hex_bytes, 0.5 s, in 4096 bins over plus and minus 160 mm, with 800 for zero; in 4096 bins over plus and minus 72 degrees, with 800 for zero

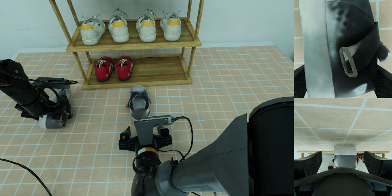R -20 459 292, -9 48 87, -99 0 -10, 86. L -324 453 335, 1 99 16, 99 0 -11, 73. Camera 496, -2 73 68, 100 2 0

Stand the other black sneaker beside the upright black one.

7FC7ED80E8027FA7F92158A3A5566B6B982B7E7AE5
